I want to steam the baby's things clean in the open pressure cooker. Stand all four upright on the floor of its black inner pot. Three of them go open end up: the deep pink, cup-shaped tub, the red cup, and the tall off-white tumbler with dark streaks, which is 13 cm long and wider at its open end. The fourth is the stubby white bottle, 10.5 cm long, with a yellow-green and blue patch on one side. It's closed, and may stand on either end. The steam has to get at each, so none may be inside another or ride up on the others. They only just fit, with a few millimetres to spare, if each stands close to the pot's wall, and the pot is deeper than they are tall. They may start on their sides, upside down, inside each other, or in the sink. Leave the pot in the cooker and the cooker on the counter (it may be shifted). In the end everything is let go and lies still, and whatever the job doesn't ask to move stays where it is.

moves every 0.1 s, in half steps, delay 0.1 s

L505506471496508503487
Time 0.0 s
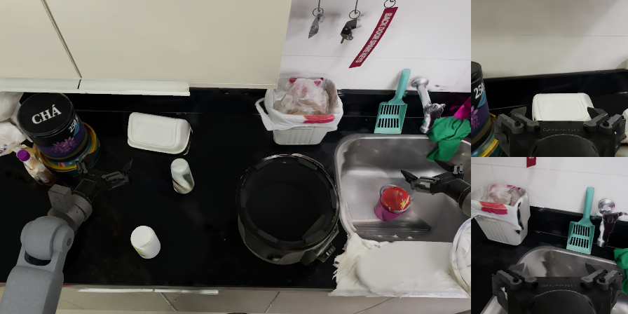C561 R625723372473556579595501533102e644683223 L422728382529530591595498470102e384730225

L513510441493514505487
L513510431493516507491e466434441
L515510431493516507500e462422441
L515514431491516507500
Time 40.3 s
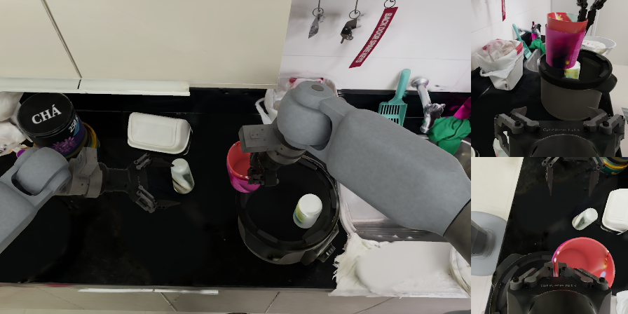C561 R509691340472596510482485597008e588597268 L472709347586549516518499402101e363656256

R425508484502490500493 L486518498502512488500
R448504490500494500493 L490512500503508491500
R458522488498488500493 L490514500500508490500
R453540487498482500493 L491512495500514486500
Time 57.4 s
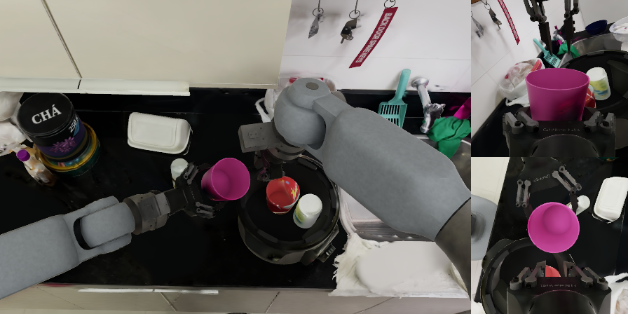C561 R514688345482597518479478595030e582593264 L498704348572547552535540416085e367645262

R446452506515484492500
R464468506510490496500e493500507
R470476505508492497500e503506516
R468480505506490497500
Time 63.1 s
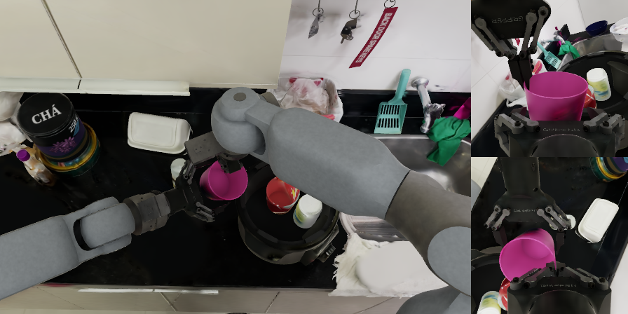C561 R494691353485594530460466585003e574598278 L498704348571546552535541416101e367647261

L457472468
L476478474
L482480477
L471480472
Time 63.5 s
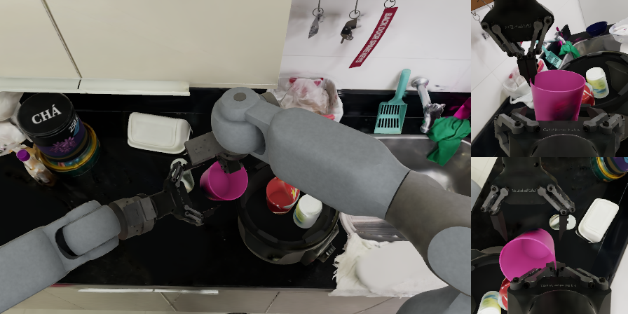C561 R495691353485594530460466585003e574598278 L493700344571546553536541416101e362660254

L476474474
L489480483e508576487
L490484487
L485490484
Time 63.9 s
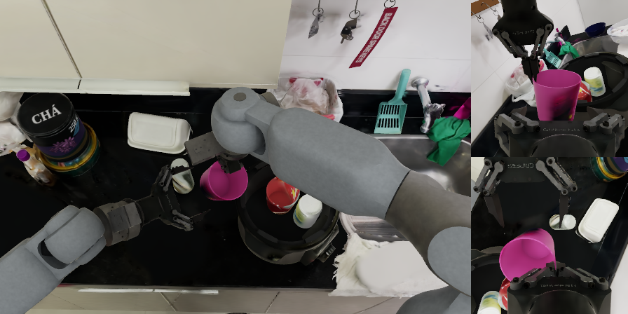C561 R495691353485594530460466585003e574598278 L487696340571546553536541416101e362687249

L486490486
L490494487
L490496489
L490496489
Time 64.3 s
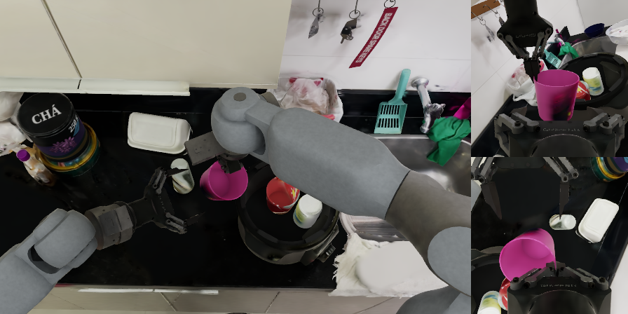C561 R495691353485594530460466585003e574598278 L484695338571546553535541416101e362689245

L490494489
L492494489
L497498492
L499500494
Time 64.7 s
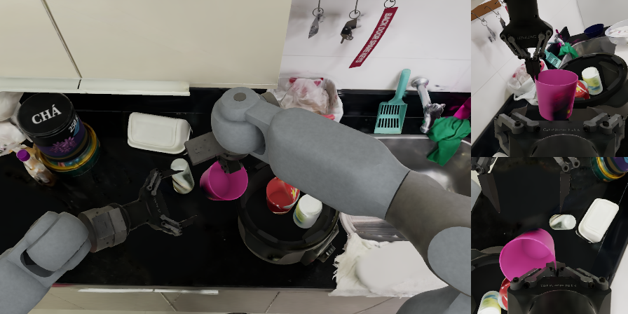C561 R495691353485594530460466585003e574598278 L482693336571546553536541416101e362689242

L501502496
L502502498
L502502498
L502500498
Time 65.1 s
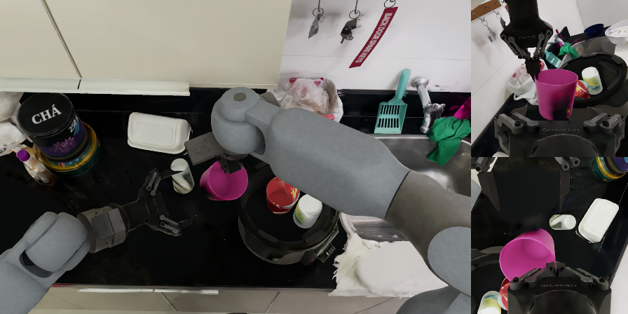C561 R495691353485594530460466585003e574598278 L482693336571546553536541416101e362690241

L502500498
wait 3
R527510490494494489498
R553522479491488479498
R541518489494492485498
R542516485493490483498
R558520481490486477498e510510513
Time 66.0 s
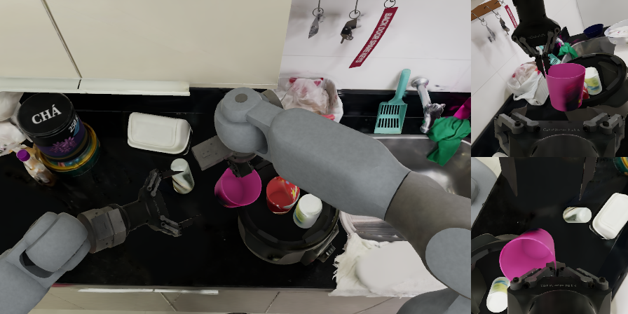C561 R503694350494597525451476583003e574597277 L482693336571546553535541416101e362689241

R543516487494492485498e517514518
R538514484490492487498
R556514481489486480498
R545510491494492485498
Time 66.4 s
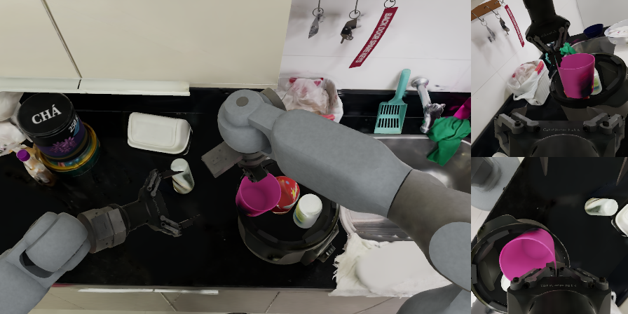C561 R513696346506598518441489580003e575598279 L482693336571546553535541416101e362689241

R547508489493492483498
R563508486490488477498e501502504
R547508491493492483498e503504506
R529524491494496491498
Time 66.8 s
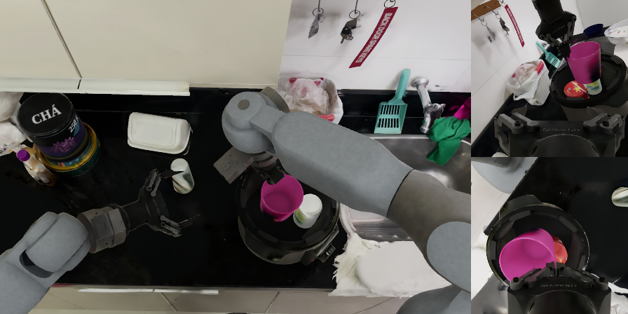C561 R524698344518597514435501576003e575598279 L482693336571546553535541416101e362689241

R527536492494496491498
R529538493494496491498
R515524496497496494498
R506522497
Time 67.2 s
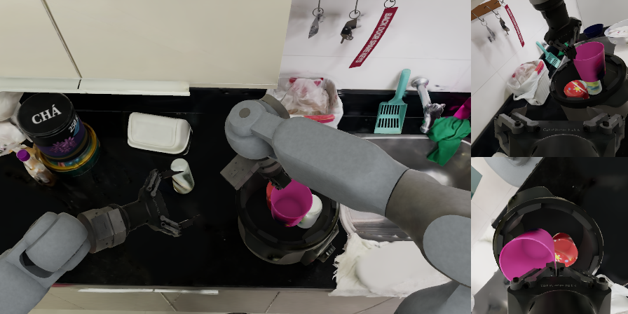C561 R530703343523596512433507574003e575599280 L482693336571546553535541416101e362689241

R502524500
R502526500
R500522500
R502518500
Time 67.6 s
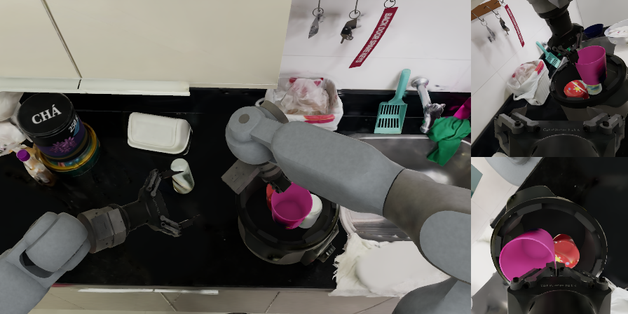C561 R530707342524596512433507574003e575600282 L482693336571546553535541416101e362689241

R502518500
R502518500
R502518500
R500512500e504510514
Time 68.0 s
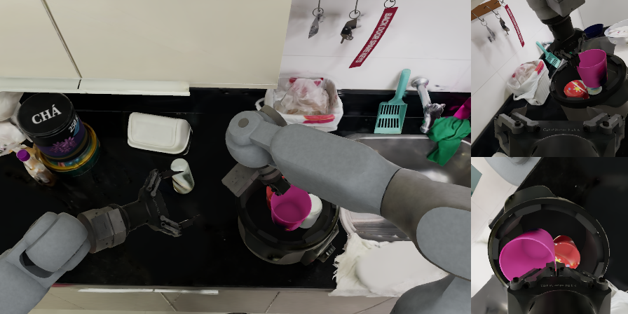C561 R530710342524596512433508574003e575601283 L482693336571546553535541416101e362689241

R500506500e504508512
R498502498
hold
hold
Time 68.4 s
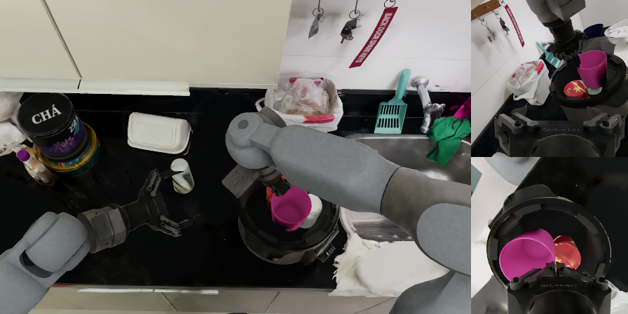C561 R530711343524596512433508574003e576602284 L482693336571546553535541416101e362689241

R500526490496500503498
R505552481495500507498
R507570481497500505498
R506570489
R503554493e512530535
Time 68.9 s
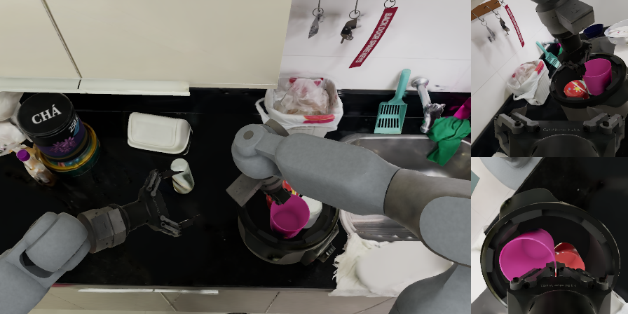C561 R530721340521597511432506573003e578605287 L482693336571546553535541416101e362689241

R503546495e516534534
R497542494
R497536494
R500528498
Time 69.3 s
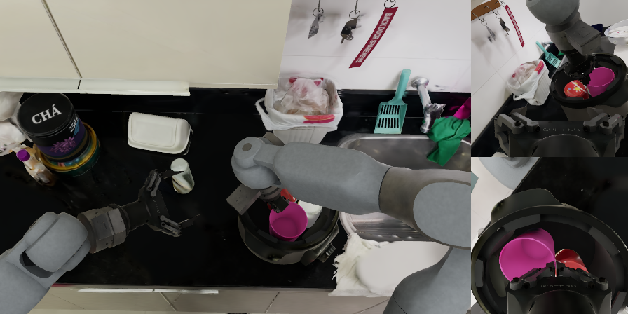C561 R531730340521597510432507573003e580610293 L482693336571546553535541416101e362689241

R502524498e511524520
R504520499e515524520
R497518494
R498516498
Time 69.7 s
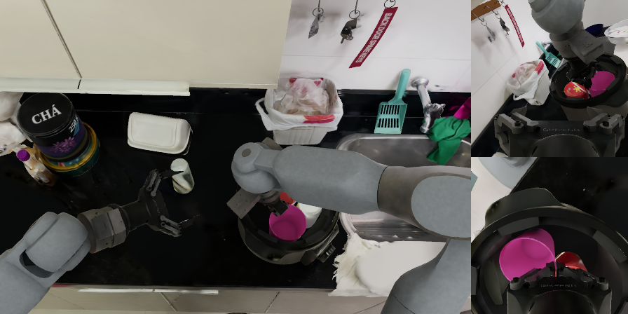C561 R531734340521597510433507574003e581614296 L482693336571546553535541416101e362689241

R498516500
R500518500
R502514498e508516511
R504506497e509514509
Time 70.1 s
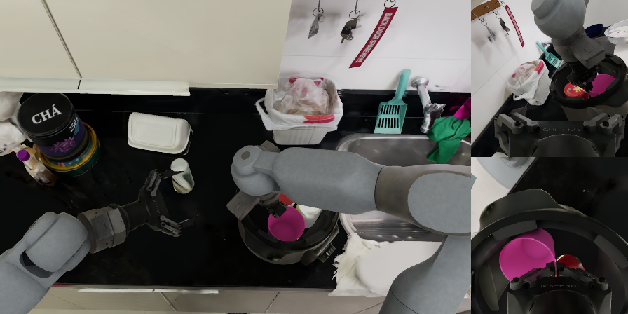C561 R531737340521597510432507573003e581615298 L482693336571546553535541416101e362689241

hold
hold
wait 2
R500502500500500500514
R500502500500500500513
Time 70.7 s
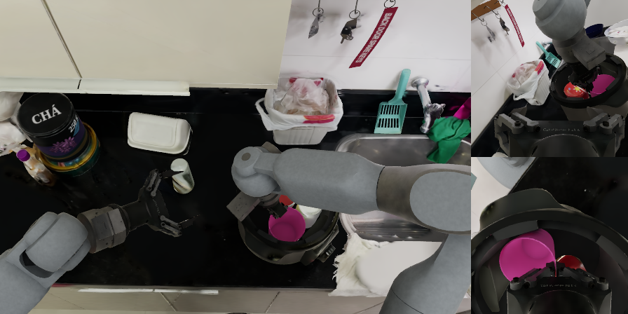C561 R531738339521597510432507573003e582616299 L482693336571546553535541416101e362689241

R500500500500500500510
hold
hold
hold
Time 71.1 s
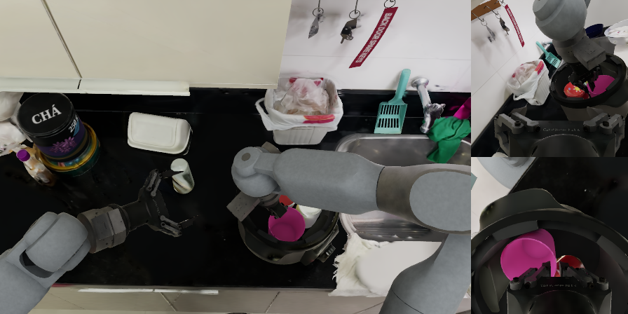C561 R531738339521597510432507573014e582616299 L482693336571546553535541416101e362689241

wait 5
R498480500 L488522516494502499481
R496460499 L475544532488504500481
R492450501 L463552546486502500486
R496470503 L474530530492500499500
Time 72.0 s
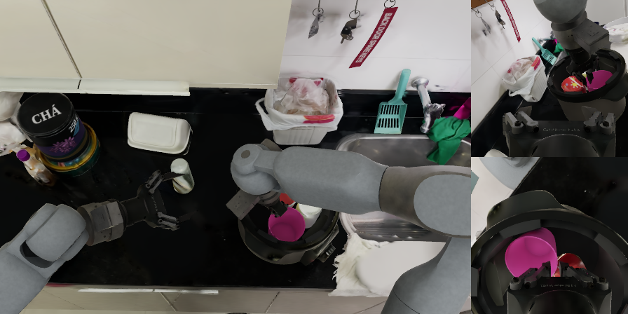C561 R531733339522597510432508573014e583615297 L480699339573549548533537413084e362688242

R507464503 L474532530492500499500
R516446499 L471544537488504502500e494462515
R519434503 L461554549484502503500e496454523
R511460504 L473530533492500499500
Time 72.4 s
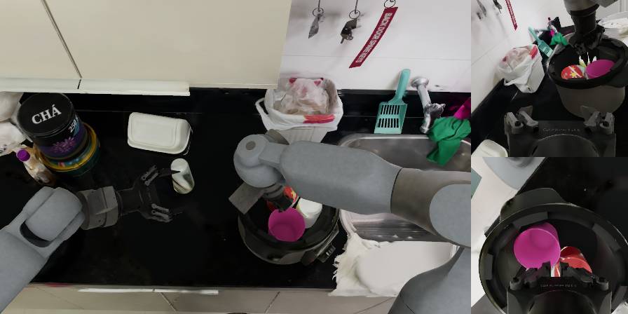C561 R532725339522597510432508573014e585612293 L476706344573552543530531410082e361683244

R531480503e516482471 L474530530492500499500
R557486499e528482461 L473540535490504500500
R575486500 L462550544486502502500
R553492500 L469536533490500502500
